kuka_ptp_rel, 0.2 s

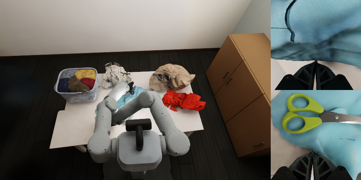R joints -172 111 133 -85 156 7 -27, 309 209 20, 19 30 -93, 68 -72 -10, 0. L joints 13 -90 52 -29 -22 -14 -14, 660 17 21, 51 -34 -79, -50 63 -60, 0. Camera -197 24 1309, 54 -3 -84, -5 -100 0

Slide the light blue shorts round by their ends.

R: PTP_REL {A1 -1.00, A2 0.76, A3 0.39, A4 1.48, A5 1.51, A6 -1.45, A7 -1.77}
L: PTP_REL {A1 -0.31, A2 -1.47, A3 1.13, A4 0.47, A5 1.41, A6 -1.41, A7 -0.71}
